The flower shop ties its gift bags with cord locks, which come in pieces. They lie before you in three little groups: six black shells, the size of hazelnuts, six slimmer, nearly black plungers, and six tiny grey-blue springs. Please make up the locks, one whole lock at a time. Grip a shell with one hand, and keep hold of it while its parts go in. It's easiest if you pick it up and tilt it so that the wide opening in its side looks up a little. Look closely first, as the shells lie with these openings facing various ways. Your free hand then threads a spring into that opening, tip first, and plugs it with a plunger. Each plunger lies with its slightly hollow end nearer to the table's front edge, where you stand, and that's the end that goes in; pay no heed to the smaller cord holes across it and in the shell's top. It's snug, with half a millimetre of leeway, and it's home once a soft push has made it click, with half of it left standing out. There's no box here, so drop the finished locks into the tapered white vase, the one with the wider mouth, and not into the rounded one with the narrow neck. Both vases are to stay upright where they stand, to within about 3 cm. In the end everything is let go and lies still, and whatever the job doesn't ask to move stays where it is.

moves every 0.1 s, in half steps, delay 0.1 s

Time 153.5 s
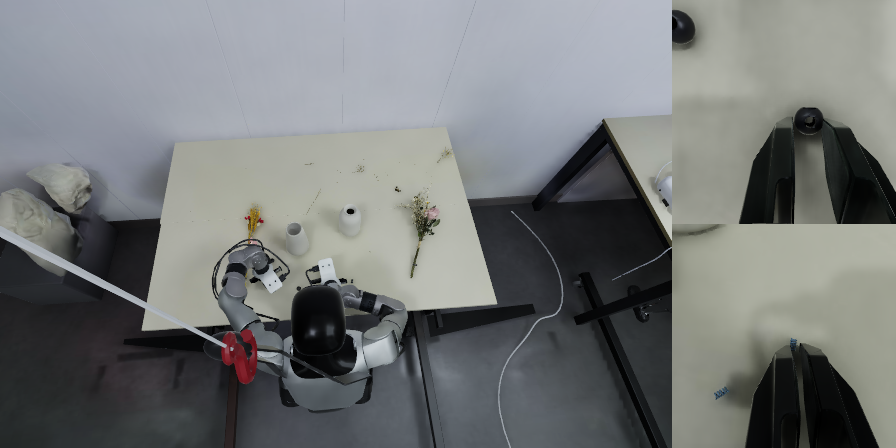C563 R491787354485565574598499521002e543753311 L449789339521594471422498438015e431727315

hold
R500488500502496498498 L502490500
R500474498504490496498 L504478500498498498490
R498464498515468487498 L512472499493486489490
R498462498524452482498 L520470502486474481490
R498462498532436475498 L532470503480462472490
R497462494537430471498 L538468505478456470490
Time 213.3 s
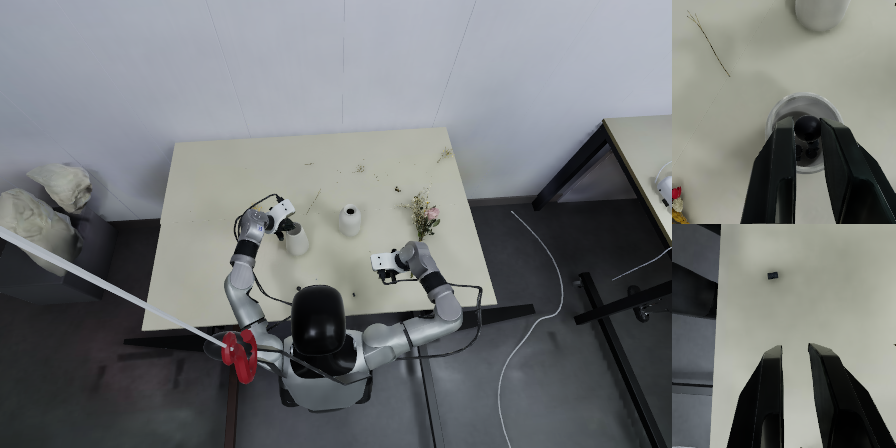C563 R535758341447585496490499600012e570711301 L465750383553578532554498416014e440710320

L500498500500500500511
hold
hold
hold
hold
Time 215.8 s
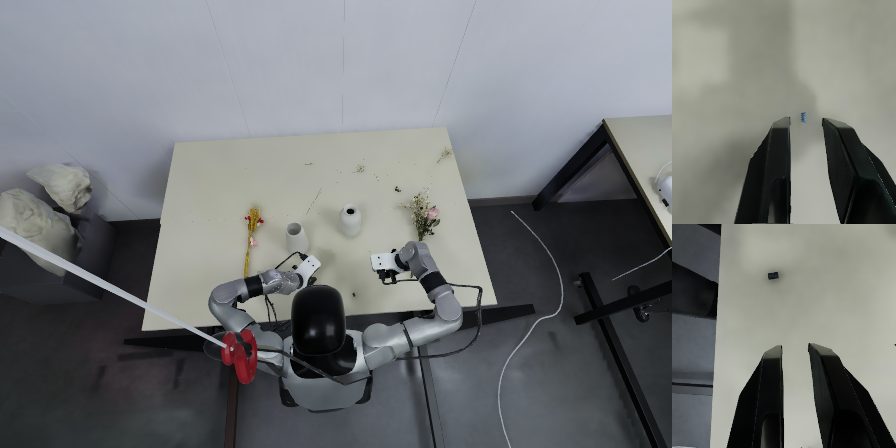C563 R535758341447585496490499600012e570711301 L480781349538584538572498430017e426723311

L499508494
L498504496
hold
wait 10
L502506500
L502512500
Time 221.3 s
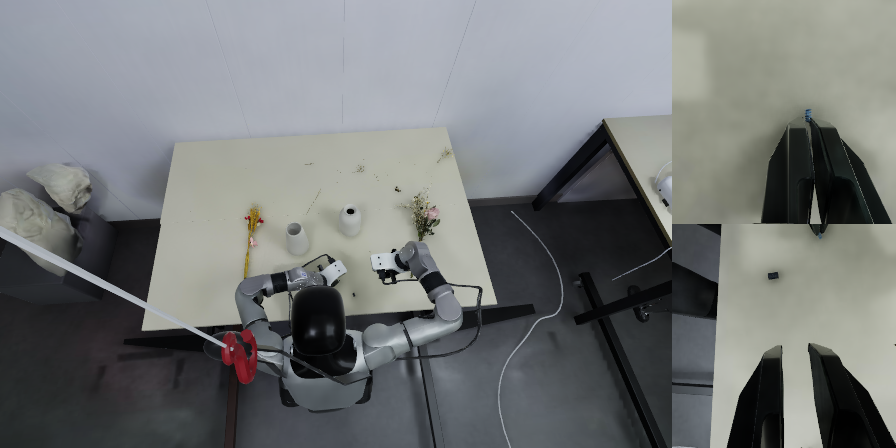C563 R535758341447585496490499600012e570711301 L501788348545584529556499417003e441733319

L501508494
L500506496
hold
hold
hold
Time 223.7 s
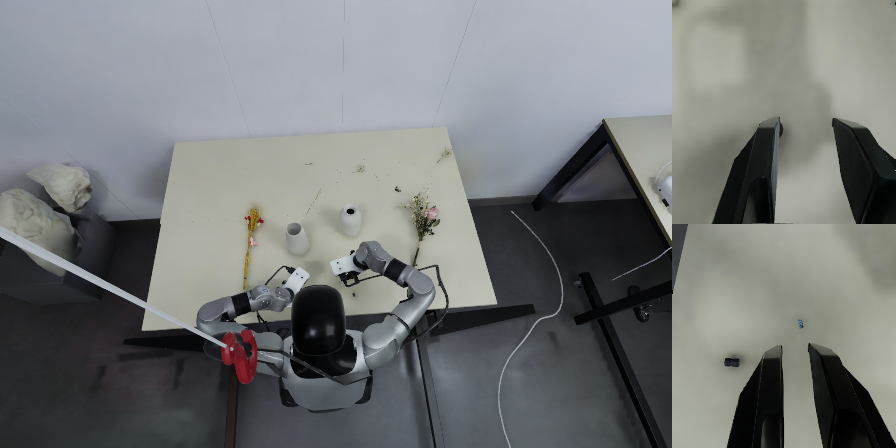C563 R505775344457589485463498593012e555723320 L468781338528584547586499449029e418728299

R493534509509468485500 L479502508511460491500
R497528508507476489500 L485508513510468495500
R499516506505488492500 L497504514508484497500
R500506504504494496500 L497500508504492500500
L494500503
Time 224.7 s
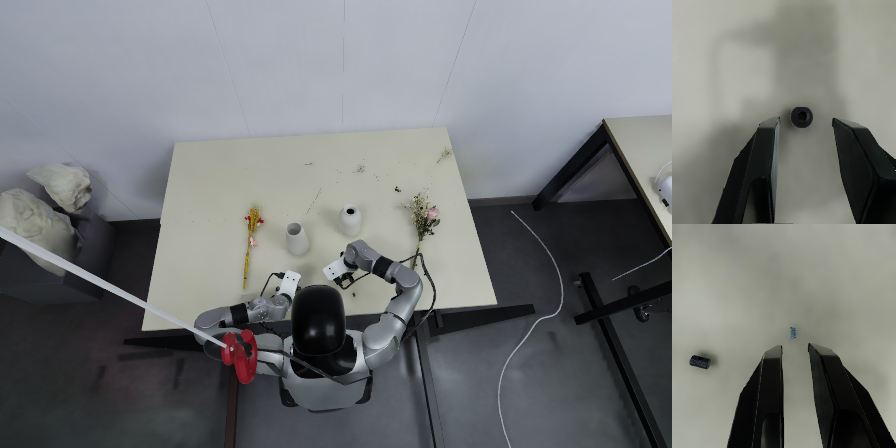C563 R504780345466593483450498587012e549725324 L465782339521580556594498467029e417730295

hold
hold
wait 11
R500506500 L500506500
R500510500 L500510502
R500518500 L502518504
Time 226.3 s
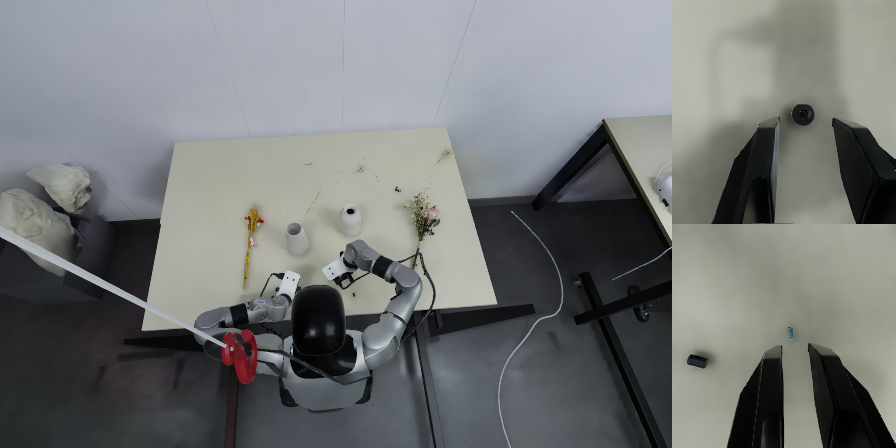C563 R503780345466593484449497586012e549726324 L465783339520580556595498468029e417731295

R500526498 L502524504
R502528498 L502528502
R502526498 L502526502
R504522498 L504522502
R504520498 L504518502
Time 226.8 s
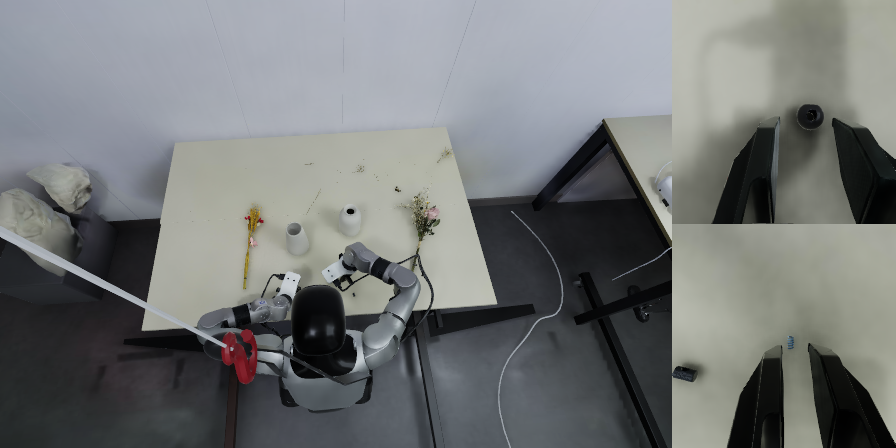C563 R503785345466593484450497586012e548728324 L465788340520580556595498468029e418734295

R504514498 L502510502
R502510498 L502506500
R502506498 L504502498
R502504498 L504502496
R502504498 L504502496
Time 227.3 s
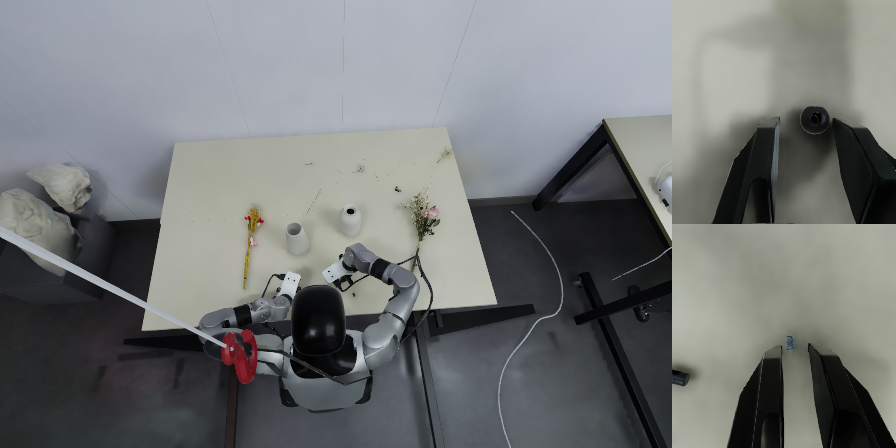C563 R503786346466593484450497586012e548729324 L464789340520580557595498469029e418735295

R502504498 L504502496
R502504498 L504500498
hold
hold
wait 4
R500500500500500500488 L500500500500500500471
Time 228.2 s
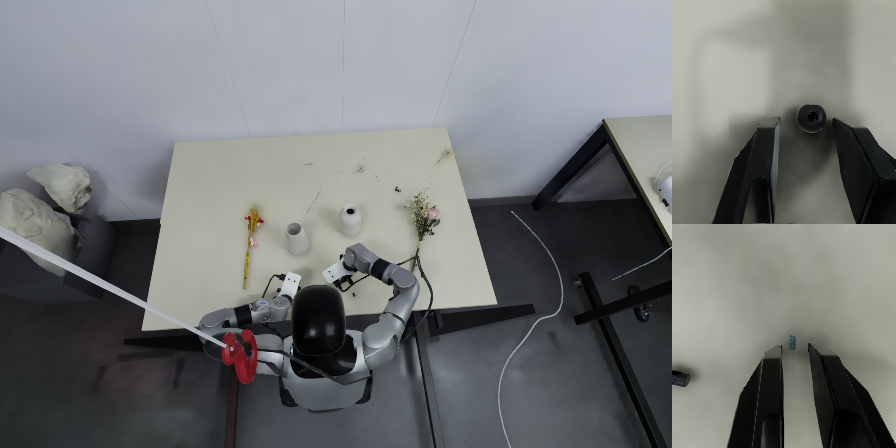C563 R504787345466593484450497587012e548729324 L465789340520580556595498468029e418735295

R500500500500500500488 L500500500500500500471
L500500498498500500484
L500500500500500500486
L500500498498500500486
L500500500500500500486
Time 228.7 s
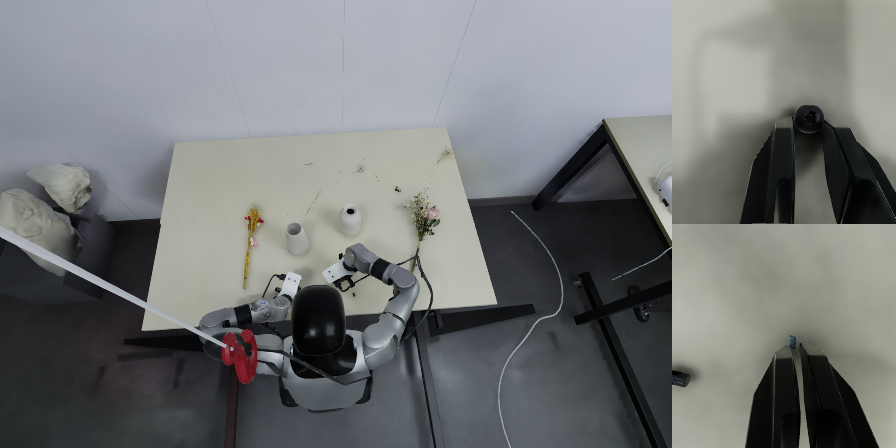C563 R504787345466593484450497587002e548728324 L465789340521580556595498468015e418734295

R500484500504498500498 L500490500
R498470500508494503498 L502478500500500498490
R494454503524480506498 L508468501505504484490
R487446509537466511498 L514462505512506473490
R483440509549454514498 L525452512522508458490
R477436508555448515498 L535444517526510452490
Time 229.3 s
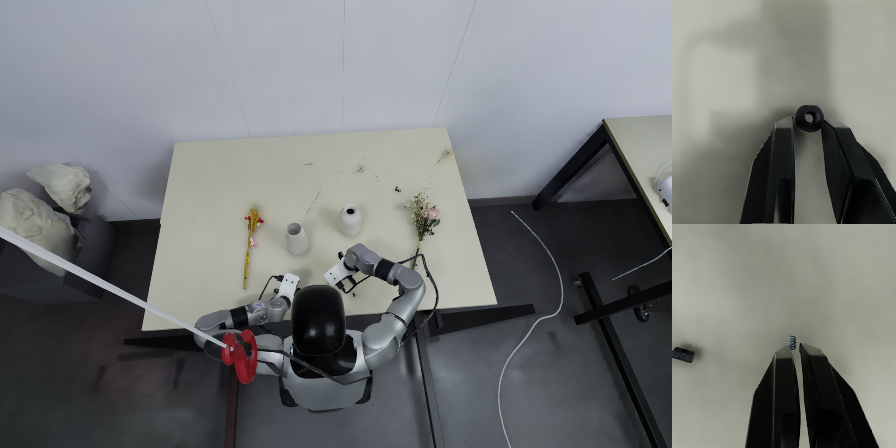C563 R504779346464593495438481576002e552724322 L467786338532576556593487464015e416732292

R475434508559446515498 L540442520529512448490
R471434508559444517498 L544440520529512446490
R471434506559444517498 L540444522529512446490
R471436506559444515498 L538446521529510448490
R471438506559444515498 L538448519531510448490
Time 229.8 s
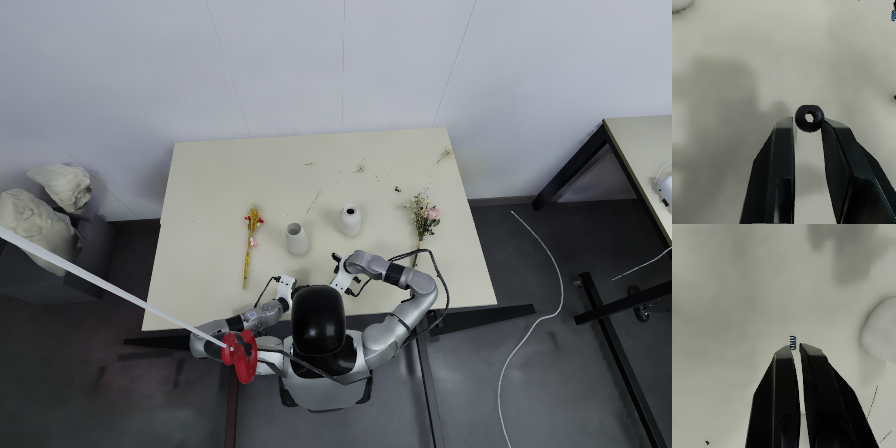C563 R500766347452586517420449532002e559718318 L477778339563548561578459452015e415734287

R472442504559444515498 L539448517531510448490
R476448500559444515498 L535452517528510450490
R476454498559446515498 L531454519528510452490
R480468494551452512498 L523460518524508456490
R483480490545458510498 L517466515524506460490
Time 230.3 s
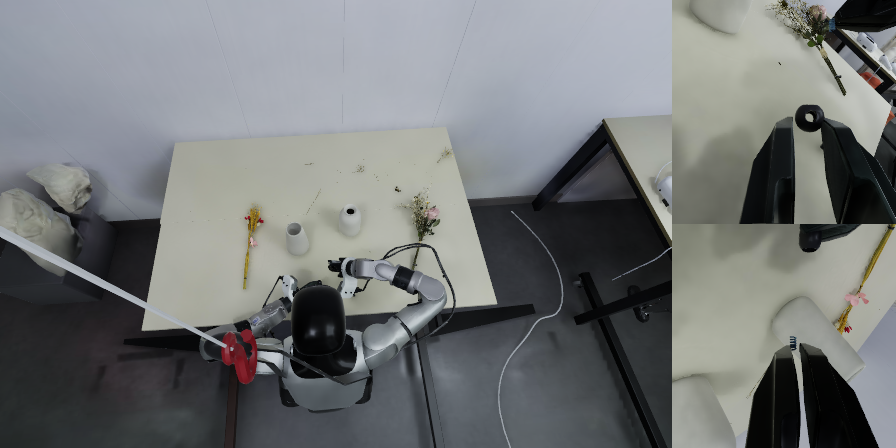C563 R495757347434570527425438476002e563716314 L488770341580510559553442438015e419744286

R489494487532472507498 L509472515519504466490
R491502485522482506498 L505476516517504469490
R493504487510492505498 L500478518512502479490
R495504494506496503498 L498480520509498487490e512516499
R499504494e502514496 L495482516507496493490e506508497
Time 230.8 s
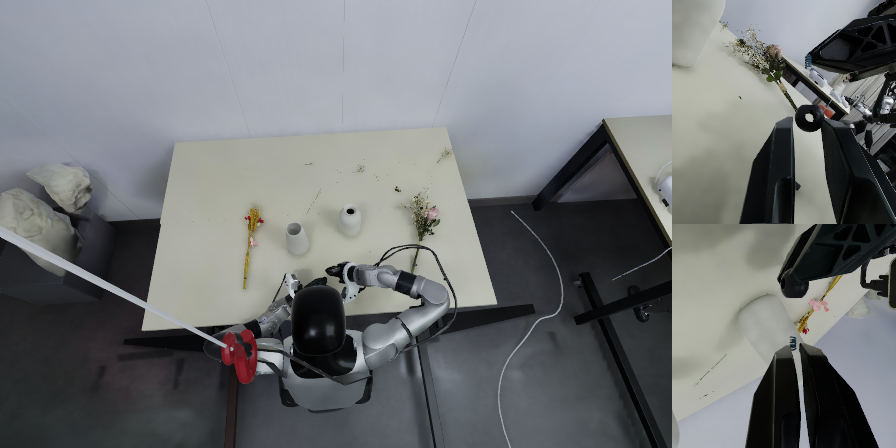C563 R493757344428563527432441457002e564717312 L492766343583488555537439430015e424751287

R499506494 L495488512504496496490
R498500496 L493492507
R496494500 L495494508
L495494508
L495494508
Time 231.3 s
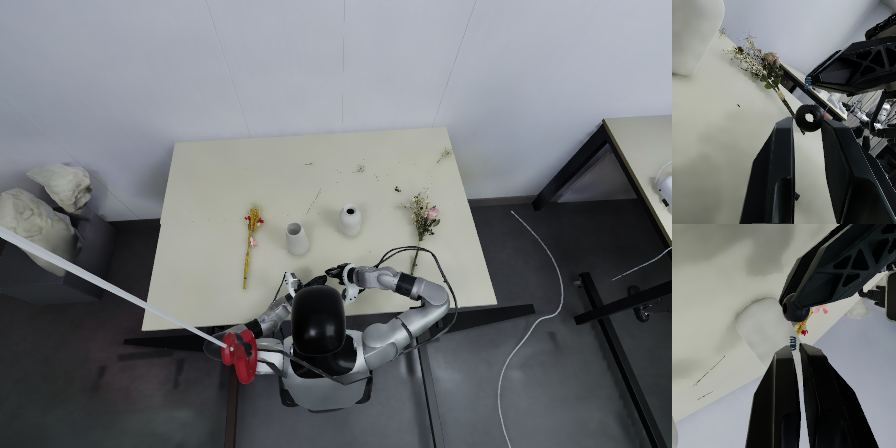C563 R493758344427563527432441456002e565718311 L492765344582486555537439430015e424752287

L495496506
L498498502
hold
hold
hold
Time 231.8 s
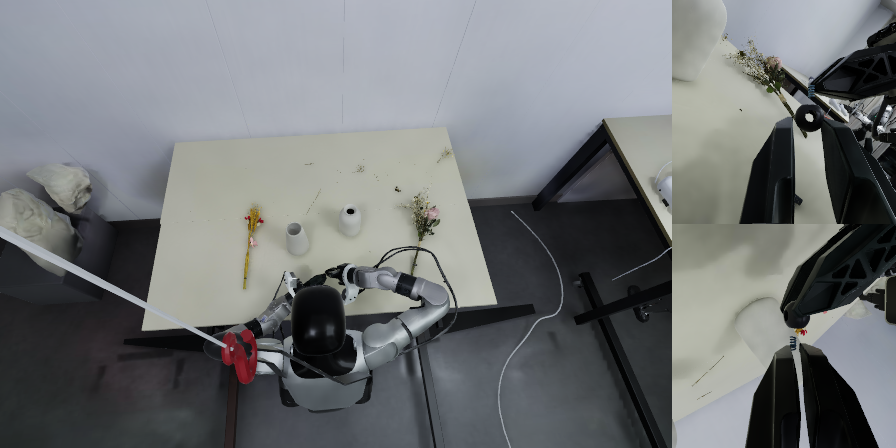C563 R493758344427563527432441456002e565718311 L491764344582486556537439430015e424752287

hold
R496502500
R494504497
R494504495
R497506494
R499506494
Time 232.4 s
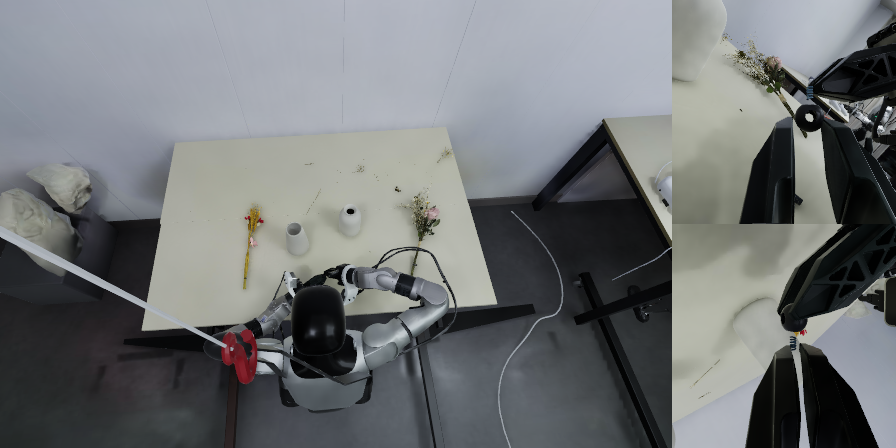C563 R493758343427563527432441456002e564719312 L491764344582486556538439430015e424752287

R499508494
R499508494
R501508494
R499506494
R500504496
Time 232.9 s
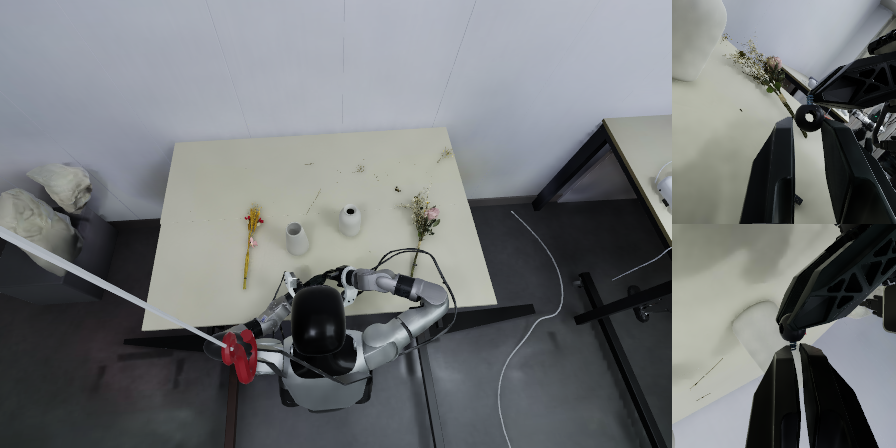C563 R492759342427563527432441456002e564720311 L491764344582486556538439430015e424752287

hold
hold
hold
hold
hold
hold
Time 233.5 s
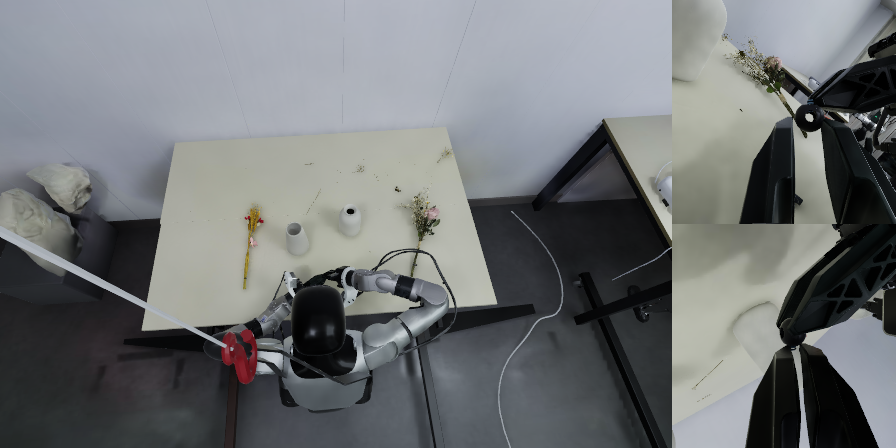C563 R492760342427563527432441456002e564720311 L491764344582486556538439430015e424752287

hold
hold
hold
R500500500500500502514
R500500500500500502507
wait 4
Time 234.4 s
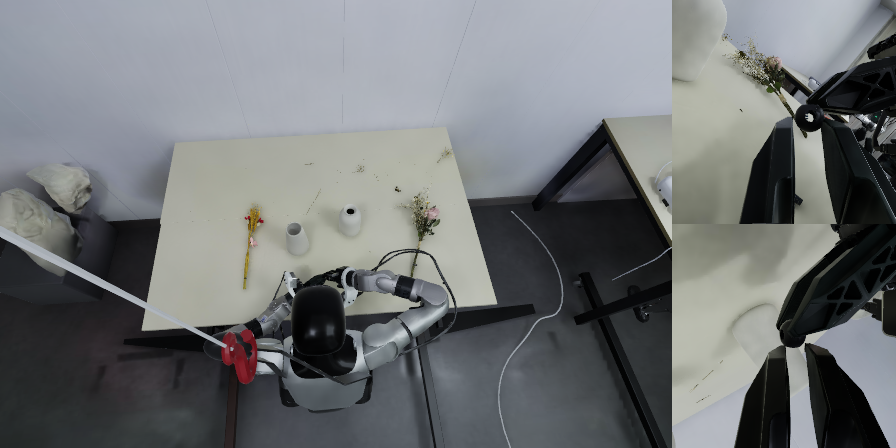C563 R492760342427563527433440456008e565719311 L491764344582486556538439430015e424752287

hold
R504496502
R506490505
R512488505495500494507
R516484505491500487507
R530500499478500470500
R543518490470500457500
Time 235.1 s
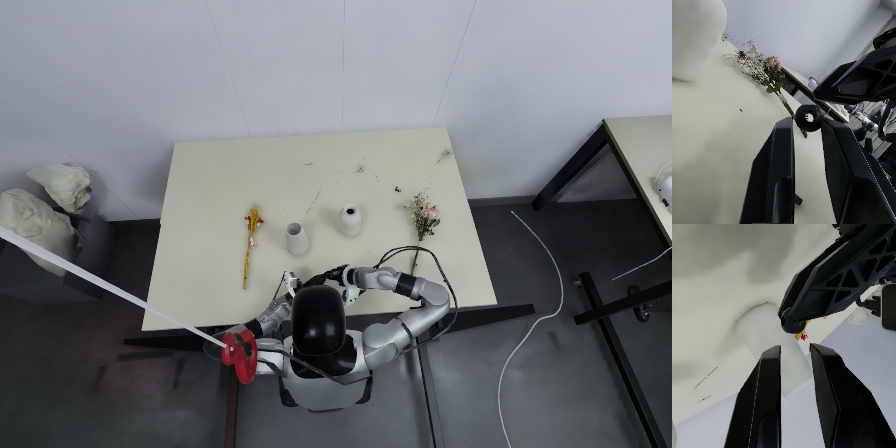C563 R495758343432569524428444458014e564717312 L491764344582486556538439430015e424752287

R552538478460500446500
R559552471457500444500
R561558469457500442500
R563560469457500442500
R559558471459500444500
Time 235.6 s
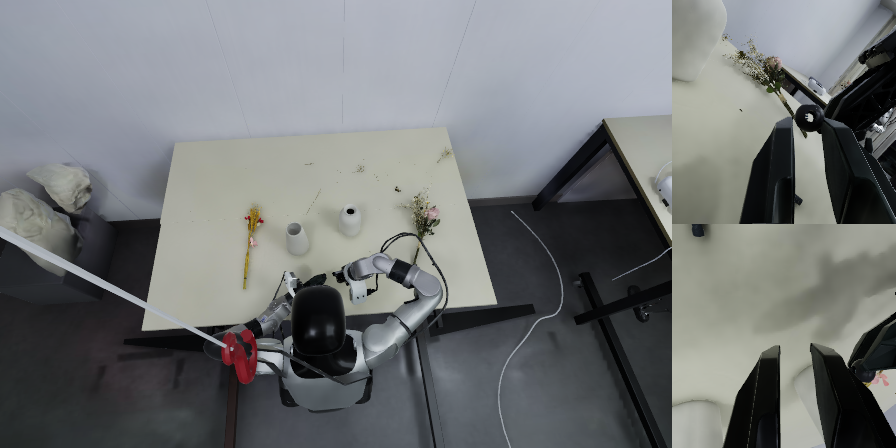C563 R506767338467594501410469469014e557715318 L491764344582486556538439430015e424752287

R556556475460502446500
R544548480466502453500
R535542485472502457500
R523534492480502472500
R514530497487502483500
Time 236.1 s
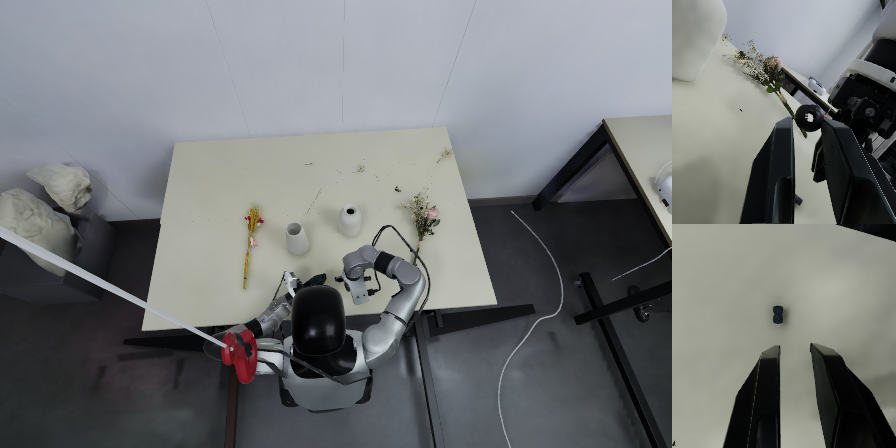C563 R514777335498598480404492473014e549717325 L491764344582486556538439430015e424752287

R508518501495502492500
R504508498
hold
hold
hold
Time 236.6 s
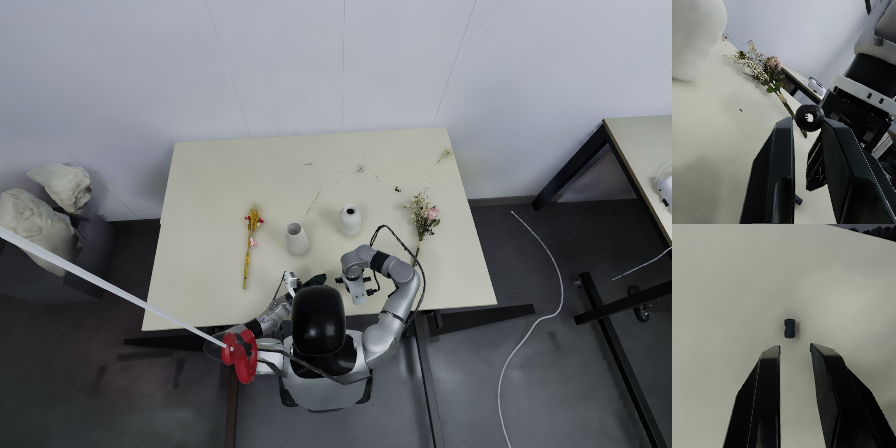C563 R515780335503597476403496475014e546719326 L491764344582486556538439430015e424752287

hold
hold
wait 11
R500506502
R500510502
R502520502
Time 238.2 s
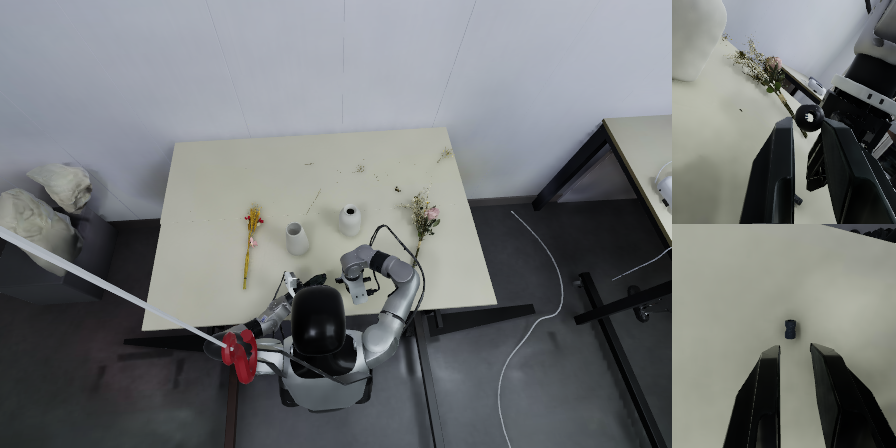C563 R515781335503597476404497474014e546719326 L491764344582486556538439430015e424752287

R504526502
R502526502
R502524504
R502522502
R502518504
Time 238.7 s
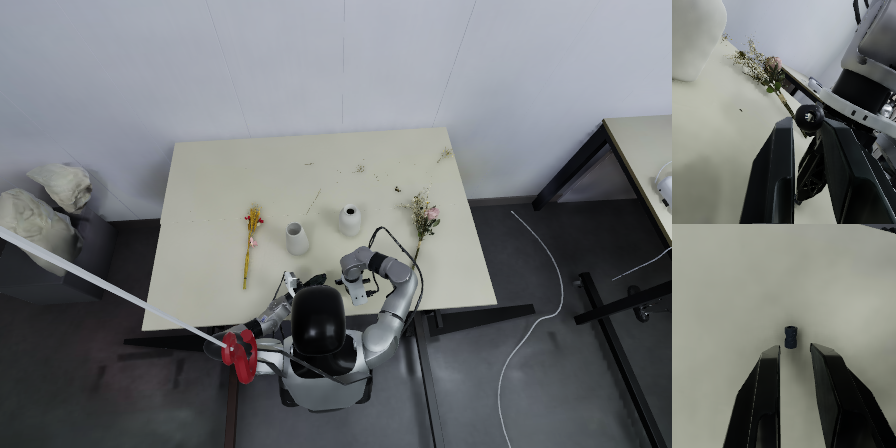C563 R515785335504597475404497474014e545722326 L491764344582486556538439430015e424752287

R502512502
R502506502
R502504500
hold
hold
hold
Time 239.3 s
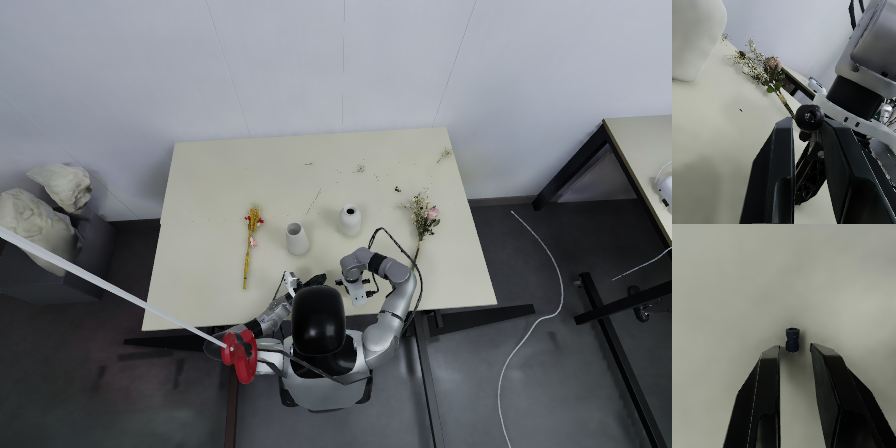C563 R515787335504597476404497474014e545723327 L491764344582486556538439430015e424752287

hold
hold
hold
hold
hold
R500500500500500500485
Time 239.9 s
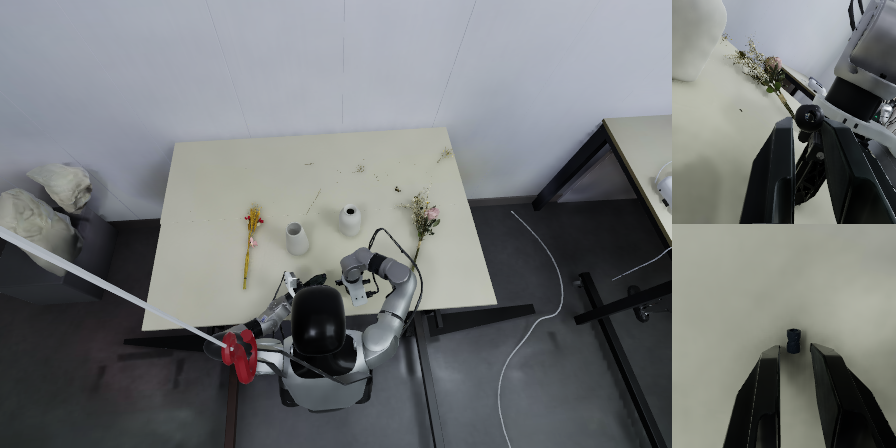C563 R515787335504597476403497474014e545723326 L491764344582486556538439430015e424752287

R500500500500500500485
R500500500500500500494
R500500500500500500494
R500500500500500500494
R498484502502500504494
R496470504503500506494
R485450511516502519494
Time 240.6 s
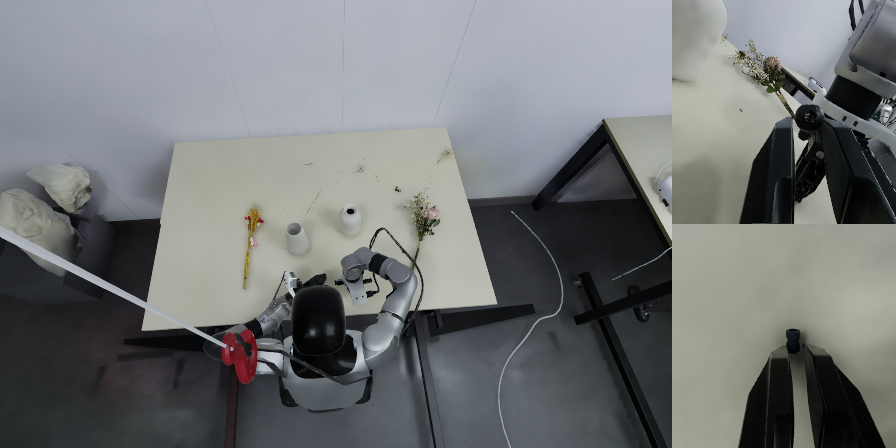C563 R516785336502597477403497476006e547722325 L491764344582486556538439430015e424752287

R471440514525500534494
R460432523534500545494
R445428527538498549494
R439426531540498550494
R439428533542500550494
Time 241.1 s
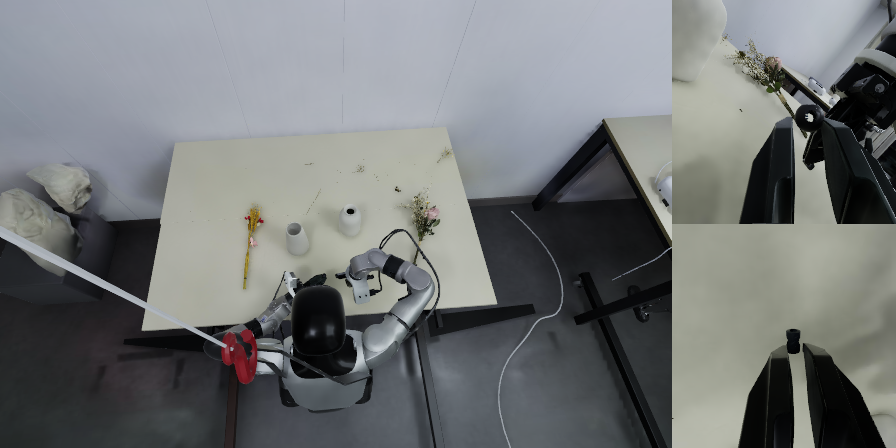C563 R509772340473596500407474474006e557716319 L491764344582486556538439430015e424752287

R437430533542500552494
R437430533544500554494
R439434529544500552494
R443438527544502552494
R452450520538502545494
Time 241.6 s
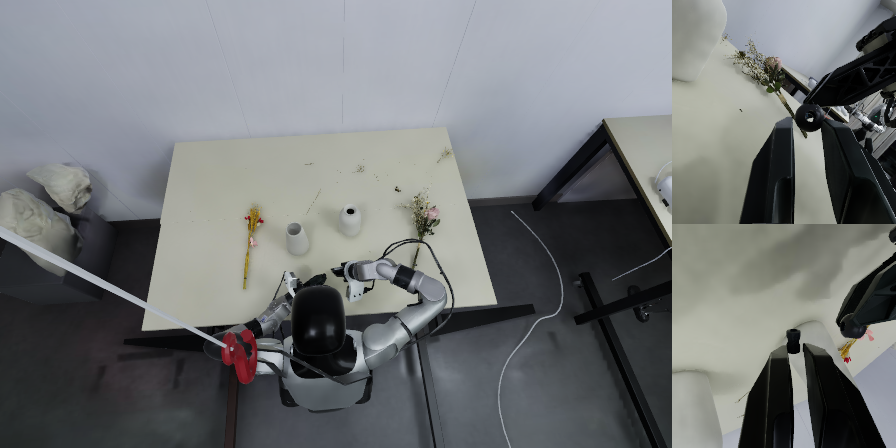C563 R499761345443579524419452466006e563716313 L491764344582486556538439430015e424752287

R461460515537502541494
R472478504527500530494
R478492494520500520494
R487498493511498511494
R491500491506498505494
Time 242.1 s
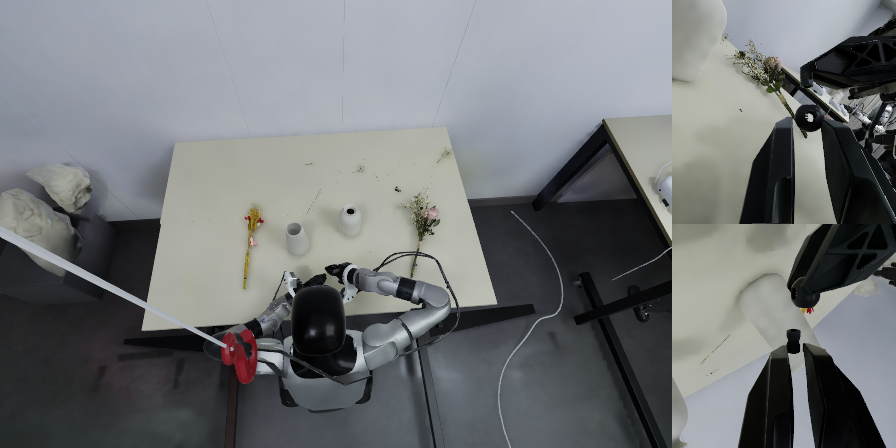C563 R494757346428557538431441458006e566720310 L491764344582486556538439430015e424752287

R495502492
R495504492e500514498
R497506492e500516498
R495502494
R494498497
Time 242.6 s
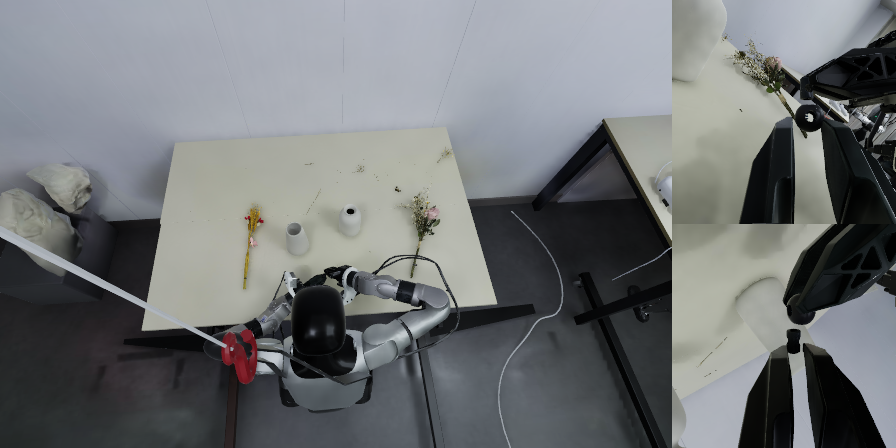C563 R493758345427556539432441457006e566722309 L491764344582486556538439430015e424752287

R495500494
R496500496
R498500496
hold
hold
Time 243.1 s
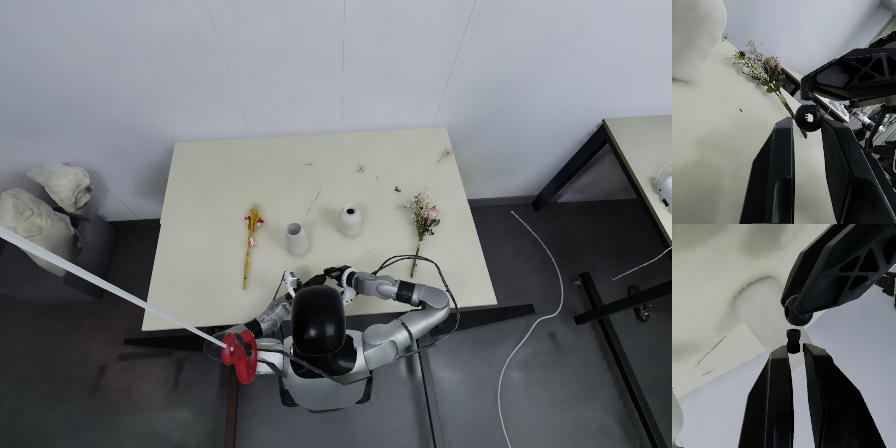C563 R493758345427556539432441456006e566723309 L491764344582486556538439430015e424752287

hold
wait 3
R498500498
R498500496
R498502496
R498504496
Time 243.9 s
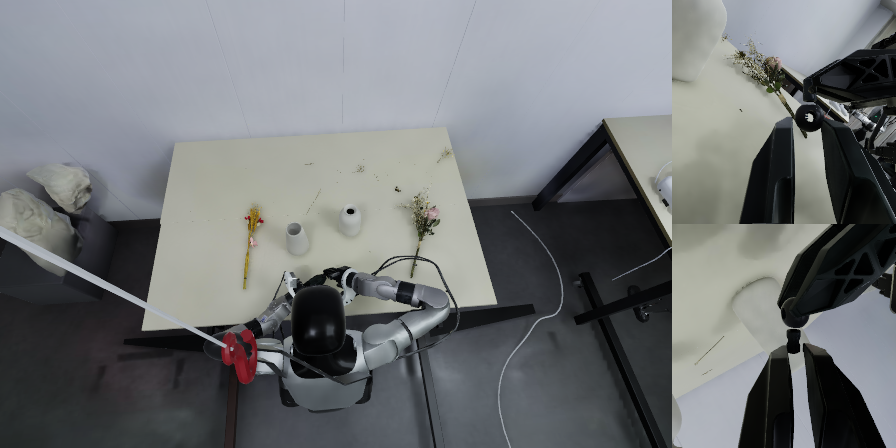C563 R492758344426556539432441456006e566723309 L491764344582486556538439430015e424752287

R498504498
R498504496
R498504496
R500506496
R500506496
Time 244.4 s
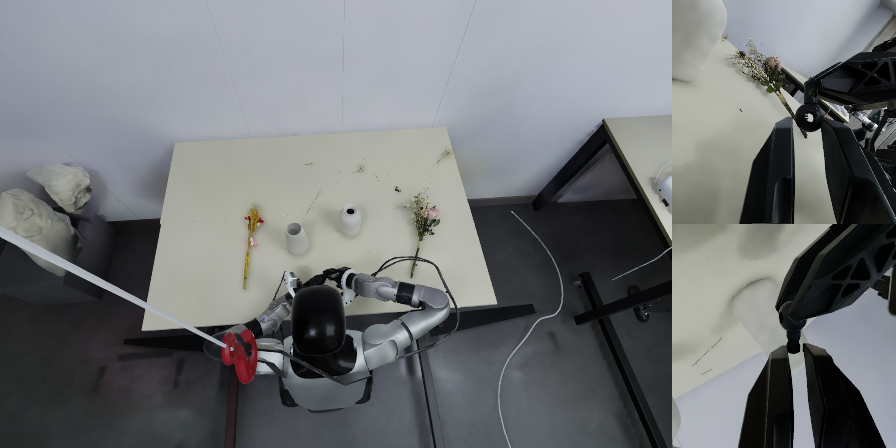C563 R492758344426555539432441456006e566723309 L491764344582486556538439430015e424752287

R500506496
R498504496
R498504496
R498504496
R498506496
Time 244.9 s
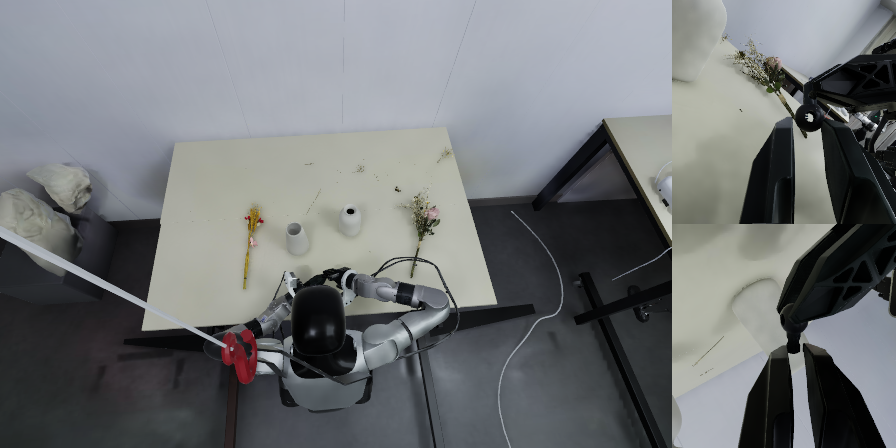C563 R492758344426555539432441456006e566723309 L491764344582486556537439430015e424752287

R500504496
R500504498
R500504498
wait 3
R500502498
R500502496
R500502498
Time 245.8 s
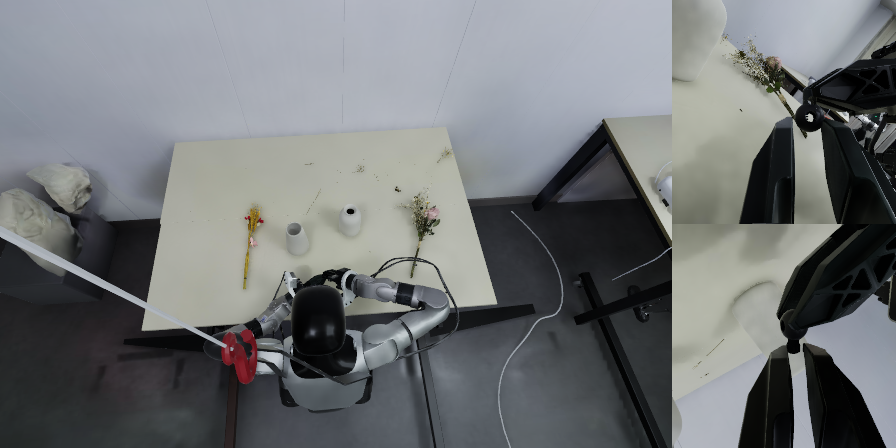C563 R492759343426556538432441456006e566724309 L491764344582486556537439430015e424752287

R500502498
hold
R500502498
hold
hold
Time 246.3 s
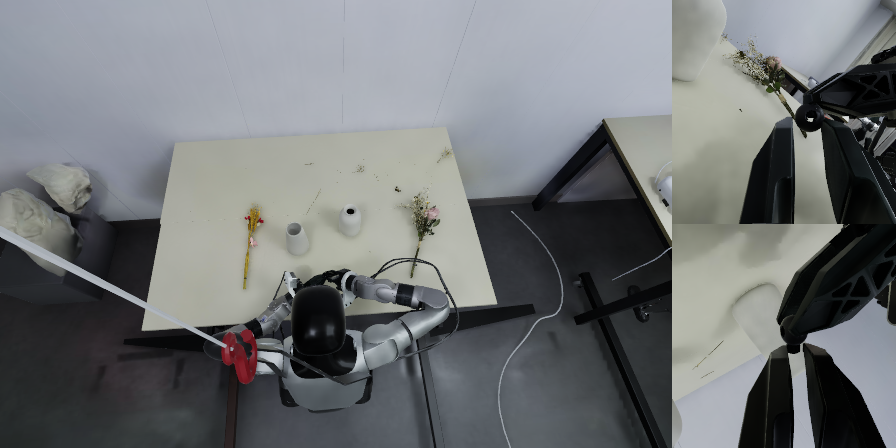C563 R492760343426555539432441456006e566724309 L491764344582486556537439430015e424752287

hold
hold
R500502498500500500514
R500502498500500500506
hold
R498496504
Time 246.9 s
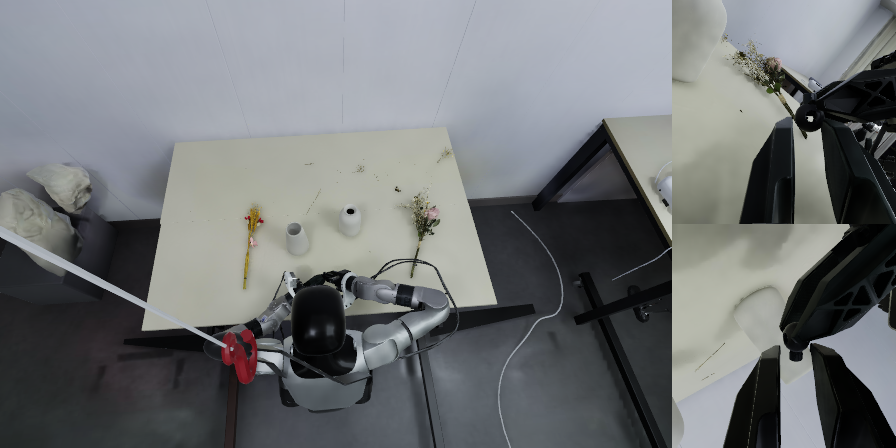C563 R492760342426556538432441456013e566724309 L491764344582486556538439430015e424752287

R500496504
R500496504
R500496504
R502494504
R504490504
R507486507
R509482507
